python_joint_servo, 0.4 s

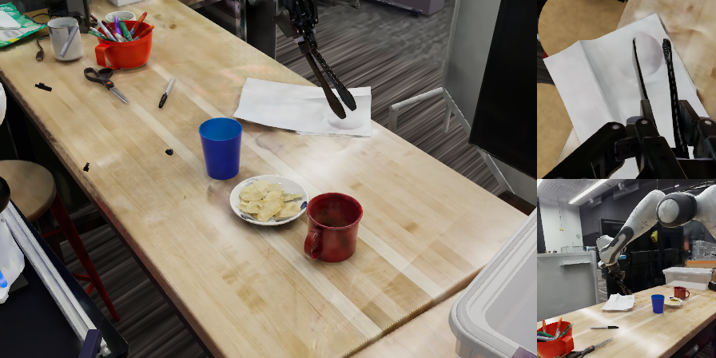R joints 29 35 -27 -87 -14 122 -94, 722 3 158, 11 -43 -89, -95 -30 3, 28. Camera -95 -855 690, 51 62 -60, 77 -64 0
arm.servo_j([0.508, 0.618, -0.469, -1.515, -0.252, 2.128, -1.638])
arm.gripper.move(0.028)

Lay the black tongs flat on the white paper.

arm.servo_j([0.528, 0.667, -0.478, -1.549, -0.270, 2.221, -1.581])
